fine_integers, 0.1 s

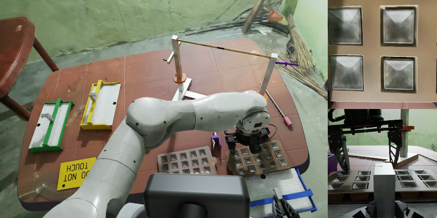R 182 -243 39, 97 24 -4, 24 -97 0, 14. L 380 -169 18, -1 -6 -100, -23 97 -6, 82. Camera -4 -11 851, 54 17 -82, 9 -99 -14
18239,-24350,3860,-21322,-2605,-20529,1394,37975,-16924,1808,3630,-31022,963,8179

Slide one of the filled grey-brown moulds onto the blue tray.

18255,-24354,3864,-21320,-2600,-20540,40,36770,-17071,1787,3624,-30853,919,8216
